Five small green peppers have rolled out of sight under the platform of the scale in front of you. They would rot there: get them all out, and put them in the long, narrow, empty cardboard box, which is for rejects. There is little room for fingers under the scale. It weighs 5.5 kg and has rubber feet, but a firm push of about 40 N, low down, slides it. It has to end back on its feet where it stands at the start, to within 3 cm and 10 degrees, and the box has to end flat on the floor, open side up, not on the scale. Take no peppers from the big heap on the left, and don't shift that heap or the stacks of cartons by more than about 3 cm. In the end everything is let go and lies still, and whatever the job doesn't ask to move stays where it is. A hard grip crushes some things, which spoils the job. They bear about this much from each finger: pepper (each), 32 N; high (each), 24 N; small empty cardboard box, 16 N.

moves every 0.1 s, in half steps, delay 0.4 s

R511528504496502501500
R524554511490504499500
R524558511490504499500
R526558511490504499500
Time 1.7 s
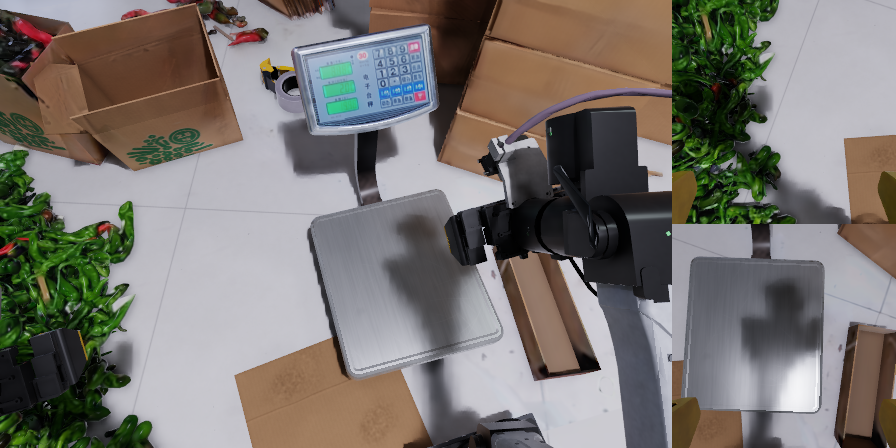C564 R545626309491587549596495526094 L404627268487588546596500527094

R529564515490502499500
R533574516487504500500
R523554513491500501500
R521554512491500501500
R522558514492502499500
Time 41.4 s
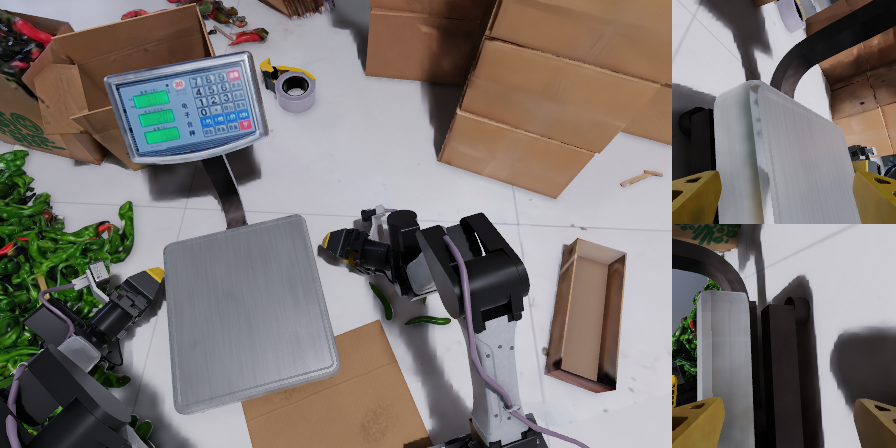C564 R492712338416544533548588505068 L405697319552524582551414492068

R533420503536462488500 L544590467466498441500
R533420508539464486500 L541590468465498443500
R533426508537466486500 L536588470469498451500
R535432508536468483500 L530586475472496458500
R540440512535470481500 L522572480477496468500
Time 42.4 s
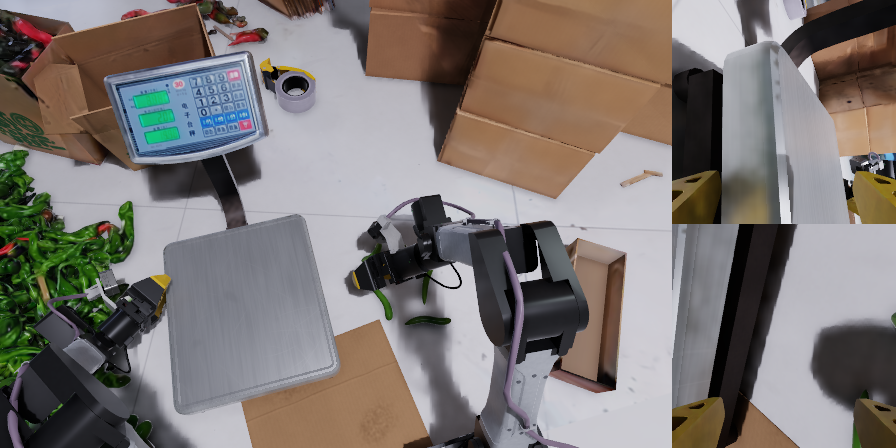C564 R507709320428569499561565546068 L408704316556522580534406501068

R547466504525480471500 L496496505
R549470499523480470493 L497496503
R550476490520482469493 L495496502
R551482482517482470500 L495496502
R550486478515482469500 L497496503
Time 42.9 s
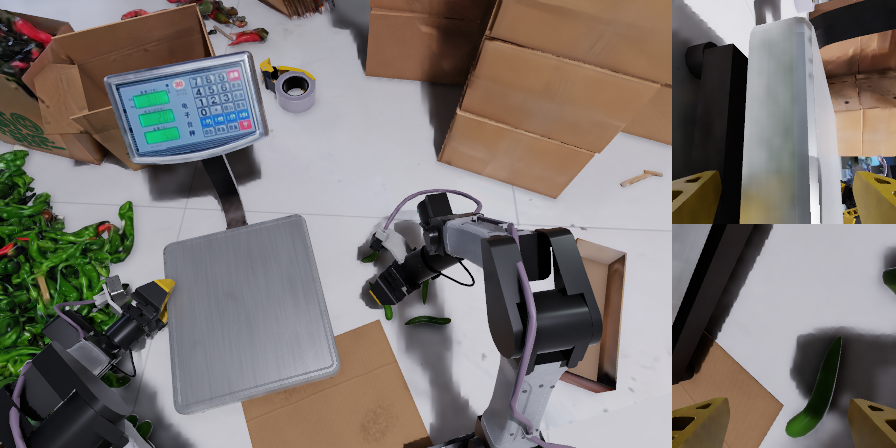C564 R516709314443582493555545571062 L410707314557522579528404506068

R549486477516484467500 L497496503
R549486477518484468500 L497496503
R550486478518484468493 L497498503
R547488476518484468493 L497498503
R531484492516494478500 L495496502
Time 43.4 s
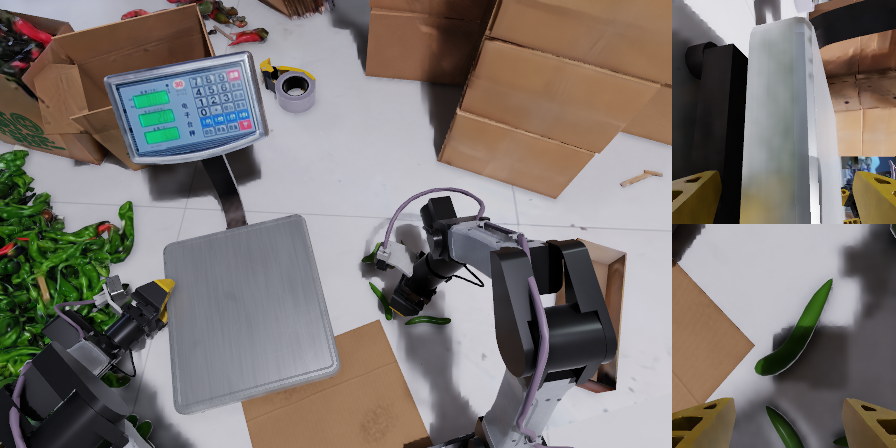C564 R525711310462592493542524587055 L410707314557522579528404506068

R525482494516496480500 L495498502
R523484495515498482500 L497498503
R522484491515498482500
R514482497513504488500
R510480501512508491500
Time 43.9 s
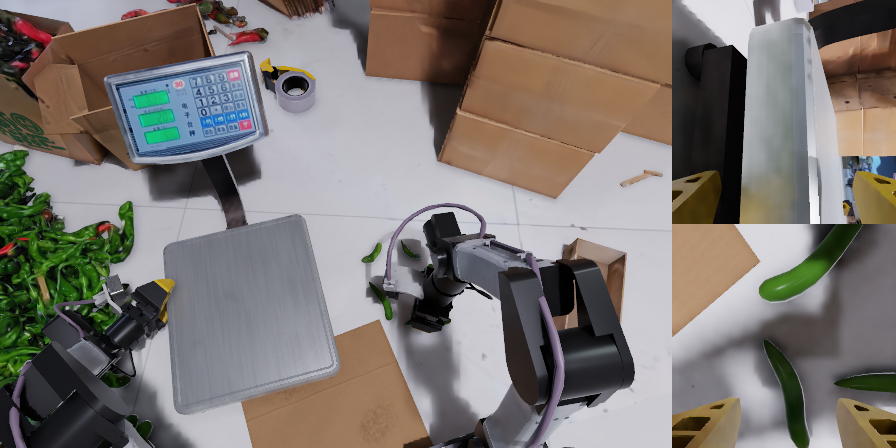C564 R535713302482598495526510596049 L410706314557522579529404505068

R509480503511510493500
R508480501511510493500
R508482501513510492500
R508482501513510492500
R508482501513510494500
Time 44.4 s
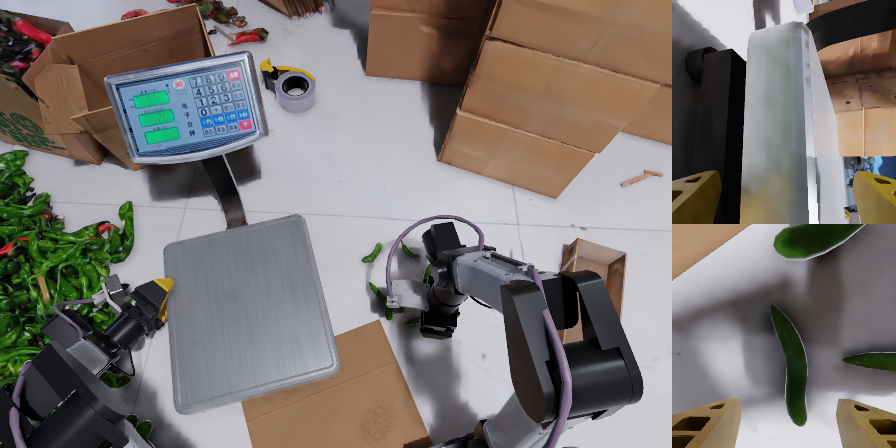C564 R539715299494600498514503599049 L409706315557522579530405505068

R502480505510514497500
R497478508511516500500
R494478511510518501500
R494478511509520503500
R492478512509522505500
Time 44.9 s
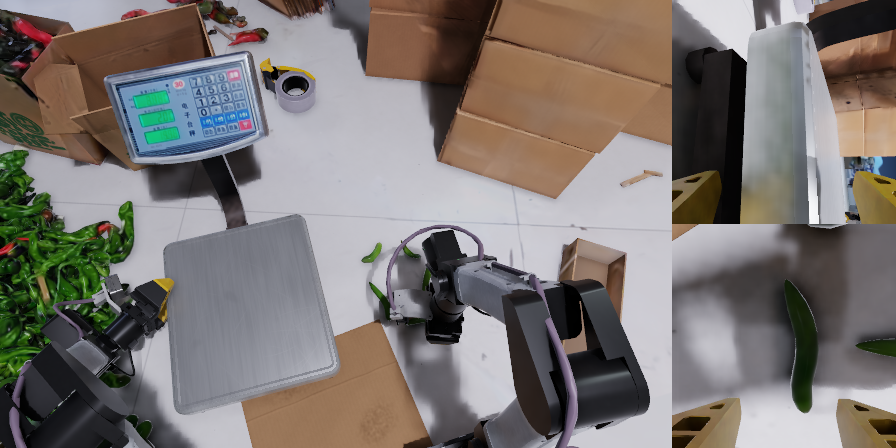C564 R542715297500600500508500600049 L409706315557522579530405505068

R492478512509522505500
R493482508507522505500
R494490504503520503500
R494496500499516504500
R496500499499514504500
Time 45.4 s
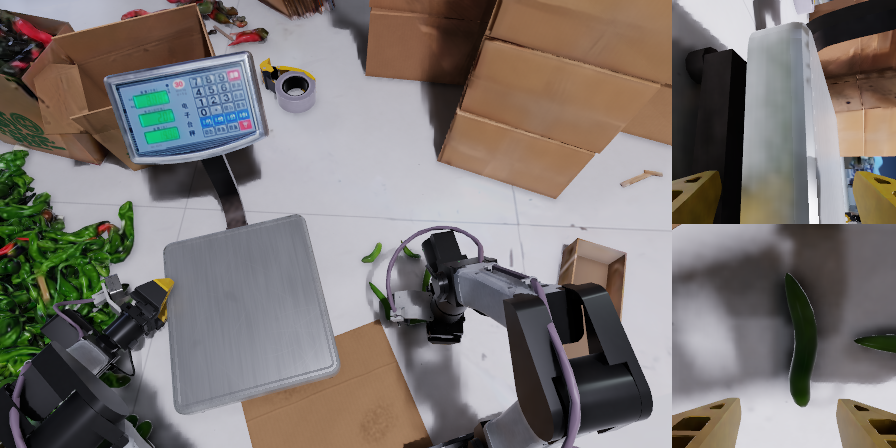C564 R542714298501600503506497600049 L409706315557522579530405505068

R496498501501510503500
R496500501499506502500
R498500499
hold
hold
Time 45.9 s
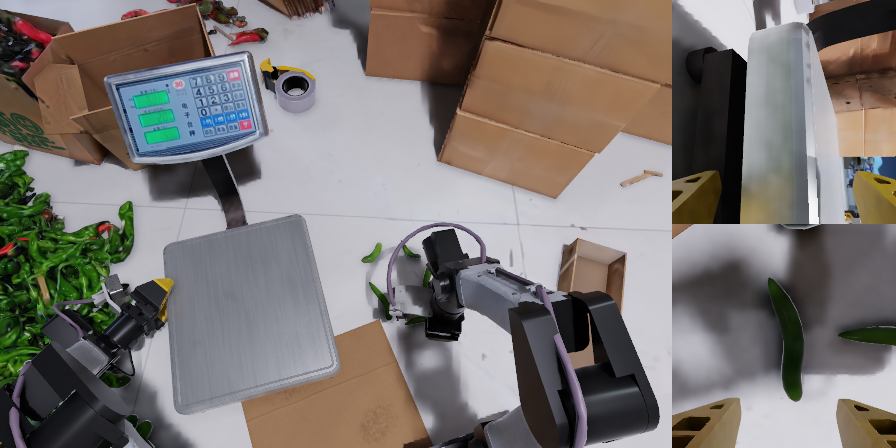C564 R542713299500600505513495599049 L409706315557522579530405506068

hold
R496522505496498501491
R492546510492500499491
R493558508492500499495
R494554511
R496544511
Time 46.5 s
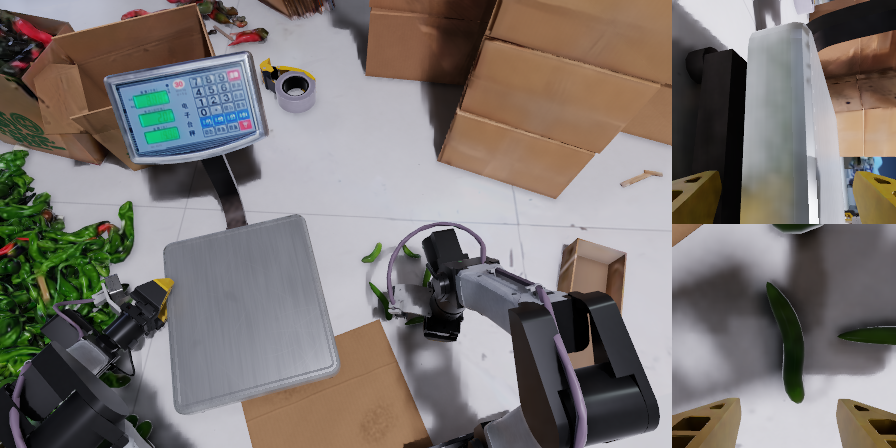C564 R541713299500600505516495599047 L409706315557522579530405506068

R497546503
R499534497496500499491
R501522492494500500491
R501514492
R500512494
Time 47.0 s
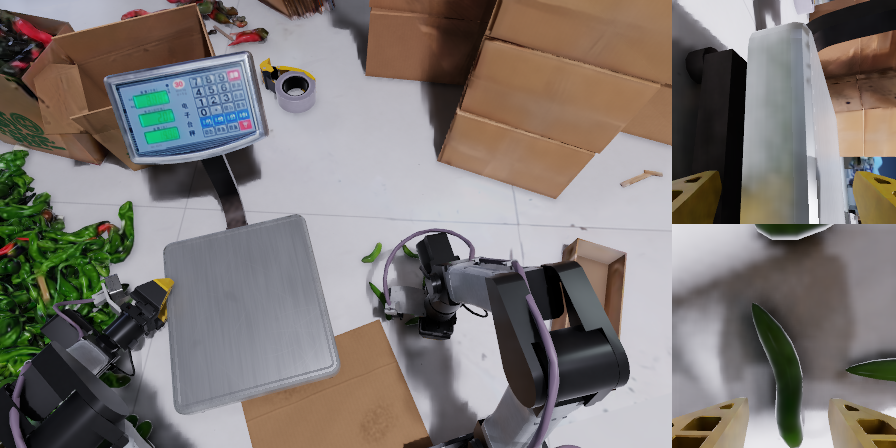C564 R540722300500600503516497599041 L409706315557522579530405506068

R502512494
R502512494
R501508496498500499476
R502504501500500500476
R501502503500500500489
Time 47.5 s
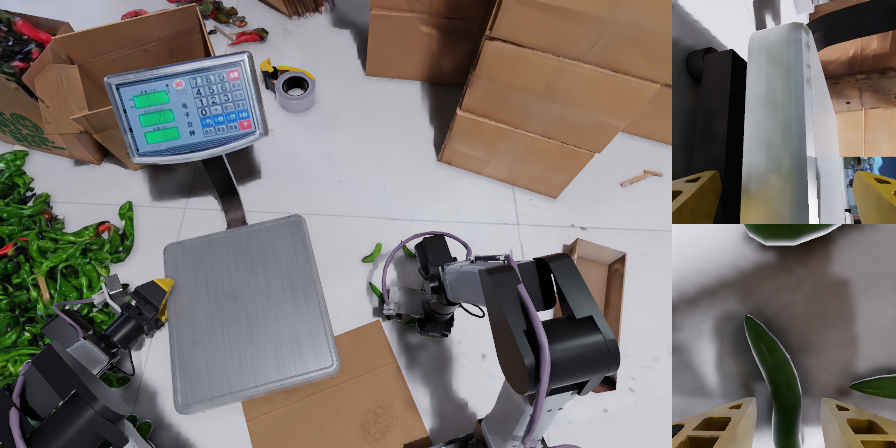C564 R540724300499600502516498599033 L409706315557522579530405506068

hold
hold
hold
R501470503
R501440503
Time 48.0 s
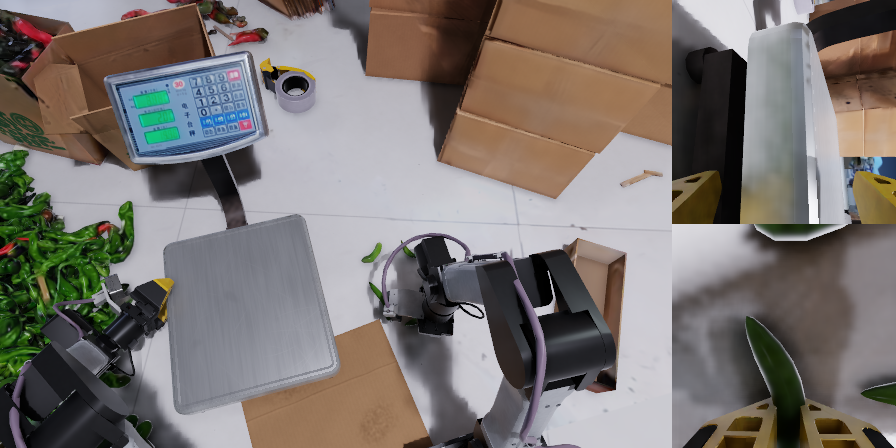C564 R540725299500600501516499599009 L409706315557522579530405506068

R499406510
R496384528514500503500
R495414532516500502500
R496452524512500502500
R499480510
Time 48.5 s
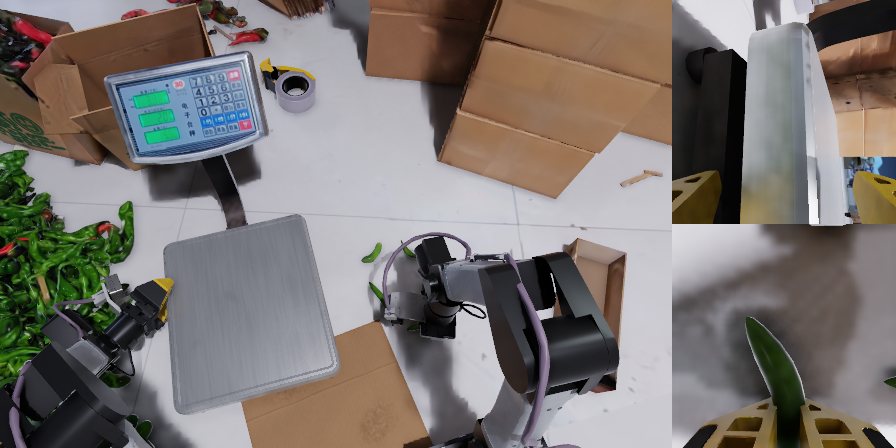C564 R541722296501600495516505599009 L409706315557522579530405506068

R501486504
R499486508
R499486508
R499486508
R499488508
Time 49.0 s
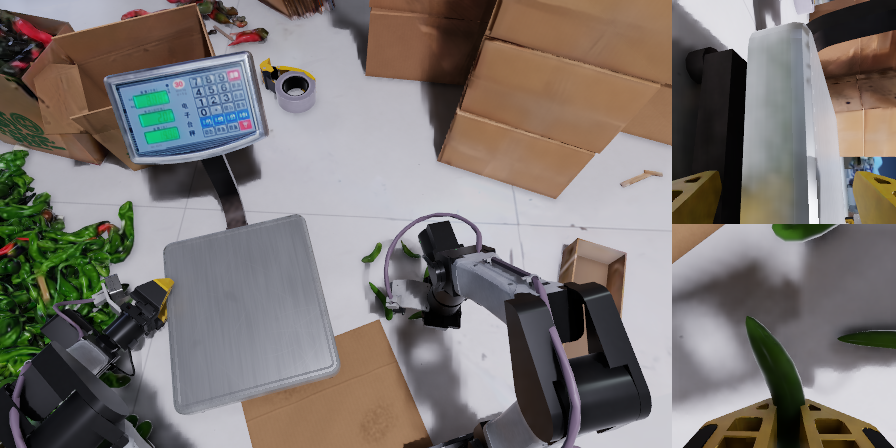C564 R540711299500600500516500599009 L409706315557522579530405506068

R500490506
R501496504
hold
hold
hold
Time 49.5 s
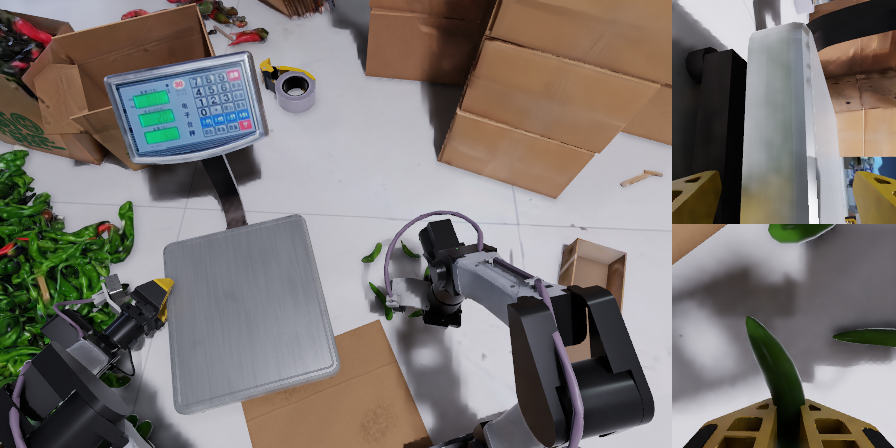C564 R540710300500600501516499599009 L409706315557522579530405506068

R506476500502514501500
R512454502502528501500
R536450513506542502500
R560462523509552503500
R579484518506552502500
R583496513503548503500
R562500510501536503500
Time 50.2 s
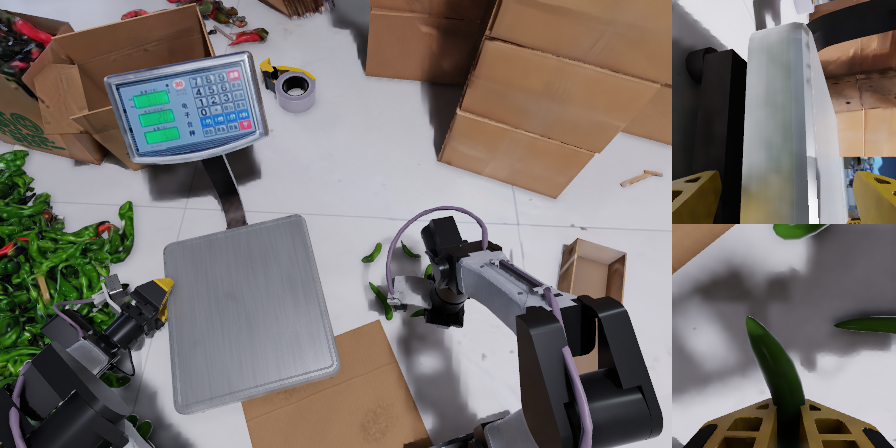C564 R541705299500600501522499598008 L409706315557522579530405506068

R563500514501536503500
R567502515501538503500
R562506512501534503500
R564512506499534504500
R569516508496538505500
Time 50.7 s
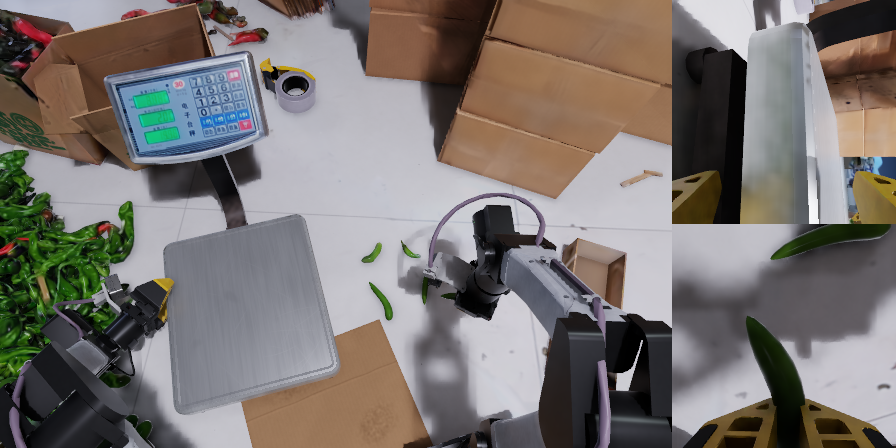C564 R556701303499600506551495586008 L409706315557522579530405506068

R561514509499534504500
R562514510499536504500
R569516510498538506500
R564516512499534504500
R564516510499536504500
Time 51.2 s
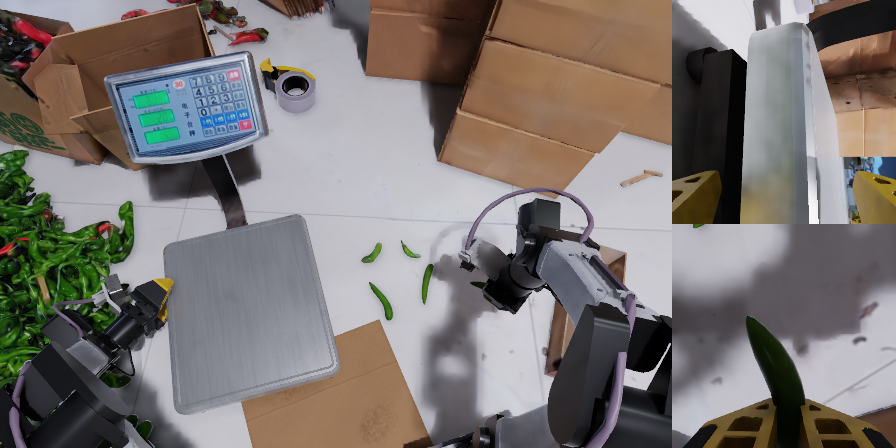C564 R570700306500600509570494571008 L409706315557522579530405506068

R568516512498538506500
R562516510498534506500
R565518508498536506500
R567518509500540506500
R559518506498536506500
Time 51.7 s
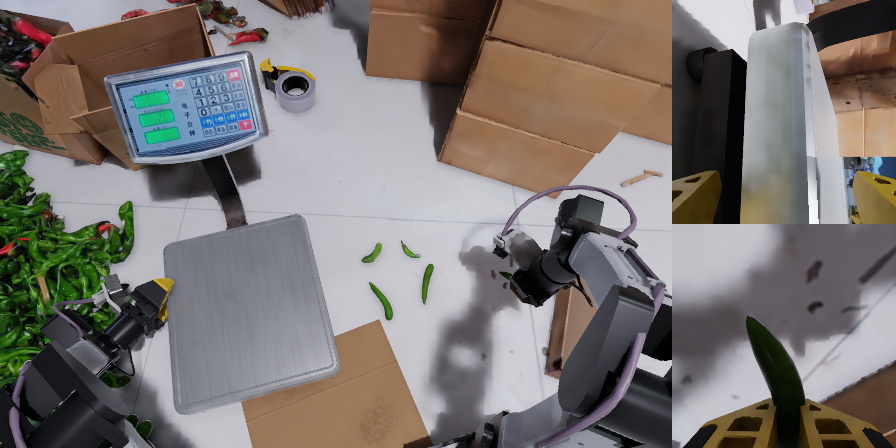C564 R584699310501599510584493554008 L409706315557522579530405506068

R562518505497538508500
R568518507499540508500
R559520506500536506500
R564522506497538508500
R567522509497540508500
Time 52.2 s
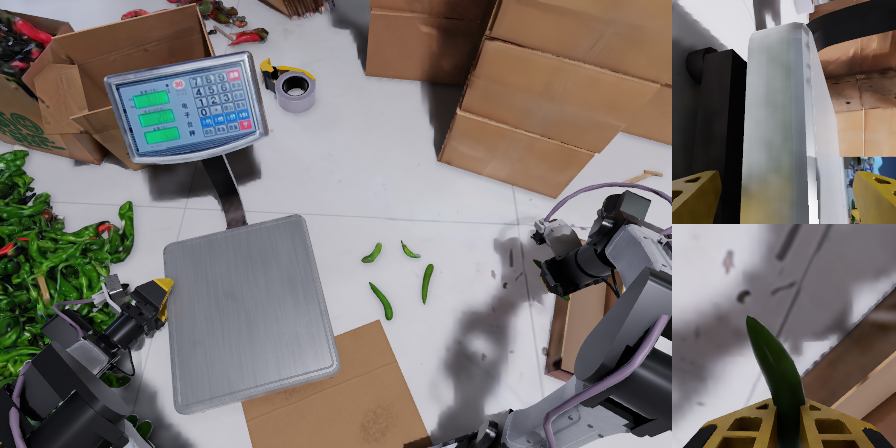C564 R598699313503599513594493533008 L409706315557522579530405506068

R561522509500536506500
R564528504499542508500
R568532505499546508500
R551534506499538508500
R532560499497526508500
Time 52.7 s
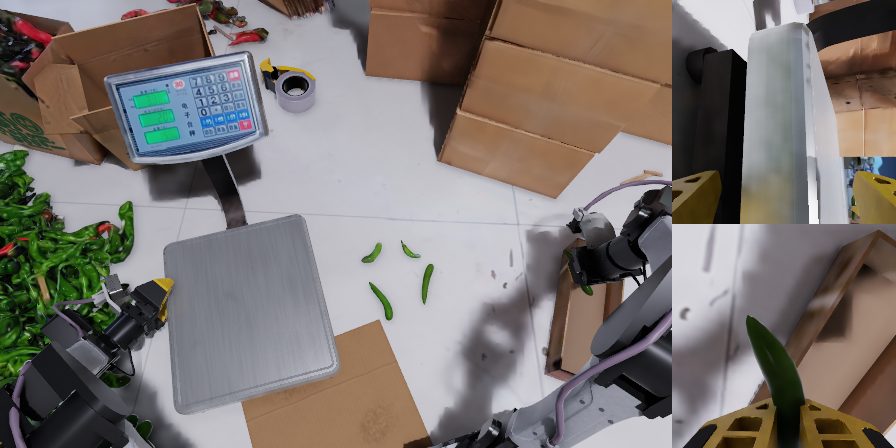C564 R613699316505599514599494510008 L409706315557522579530405506068

R520584499495518507500
R521596501495514507500
R513606494495510507500
R507606492496508505500
R498584489496506505500
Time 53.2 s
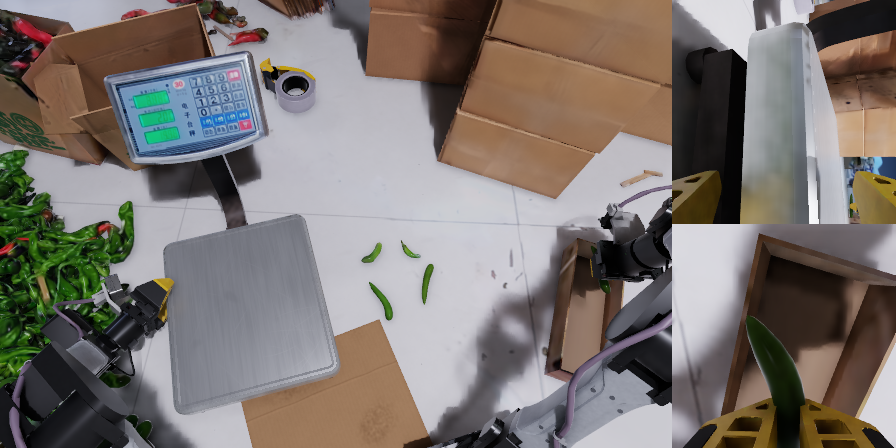C564 R624702318506599515599495490008 L409706315557522579530405506068

R485574478492504510500
R482566474492504510500
R485556478492504510514
R482552474490504509514
R483546475490504509508
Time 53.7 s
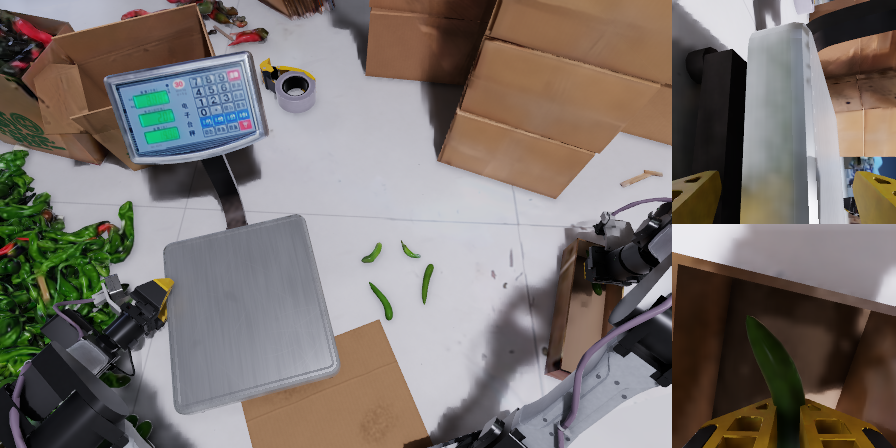C564 R628715321508598516599494486008 L409706315557522579530405506068

R483544475492504510500
R483544475492504510500
R483544475490504509500
R485514478493504508500
R490476486496502505500
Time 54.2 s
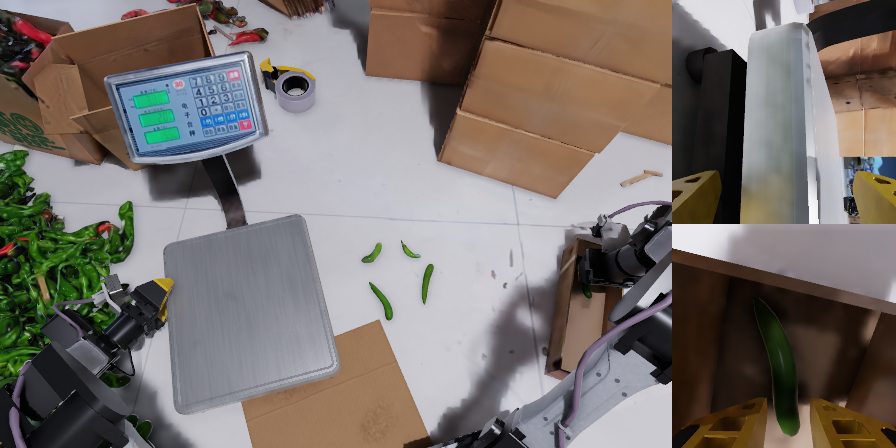C564 R628717321508598516599495486021 L409706315557522579530405506068

R498428495
R507390505
R485370518508496488508
R465364528515490482508
R438398520512486485500
